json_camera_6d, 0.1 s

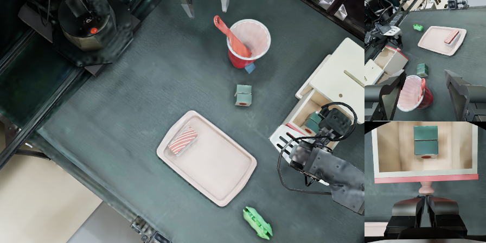R 260 72 809, 14 -1 99, 76 64 -10, 0. L 51 -230 711, 22 91 35, -90 5 44, 63. Camera 865, 1 -20 -98
{"right": {"position": [0.260, 0.072, 0.809], "rotation": [0.634, -0.766, -0.103, 0.760, 0.642, -0.100], "gripper": 0.000}, "left": {"position": [0.051, -0.230, 0.711], "rotation": [-0.386, 0.413, -0.825, -0.896, 0.046, 0.443], "gripper": 0.063}}

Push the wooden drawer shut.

{"right": {"position": [0.280, 0.051, 0.821], "rotation": [0.630, -0.769, -0.104, 0.760, 0.639, -0.118], "gripper": 0.001}, "left": {"position": [0.059, -0.222, 0.707], "rotation": [-0.387, 0.458, -0.801, -0.909, -0.042, 0.415], "gripper": 0.064}}
